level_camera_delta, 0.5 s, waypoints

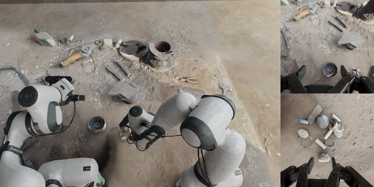R -46 1134 377, -3 100 -3, 57 4 82, 50. L -365 771 464, 3 86 51, 100 -1 -4, 89. Camera 1170, -2 85 53, 100 2 0

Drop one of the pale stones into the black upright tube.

R499528501500499500501
